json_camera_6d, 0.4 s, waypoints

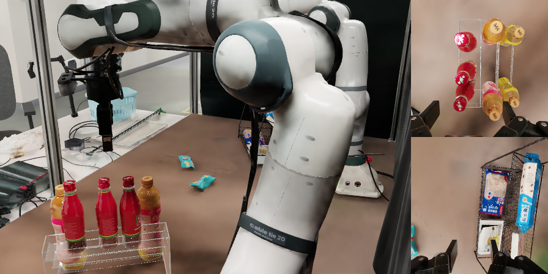R 126 -273 1949, 17 92 35, 97 -21 9, 48. L -233 17 1016, 0 94 34, -21 -33 92, 87. Camera 777, 0 -94 -34
{"right": {"position": [0.126, -0.273, 1.949], "rotation": [-0.157, -0.328, 0.932, 0.973, -0.213, 0.089], "gripper": 0.048}, "left": {"position": [-0.233, 0.017, 1.016], "rotation": [-0.977, 0.075, -0.198, -0.212, -0.330, 0.920], "gripper": 0.087}}

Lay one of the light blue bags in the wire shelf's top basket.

{"right": {"position": [0.022, -0.138, 1.908], "rotation": [-0.189, -0.322, 0.928, 0.979, -0.130, 0.155], "gripper": 0.048}, "left": {"position": [-0.233, 0.017, 1.016], "rotation": [-0.977, 0.075, -0.198, -0.212, -0.330, 0.920], "gripper": 0.087}}
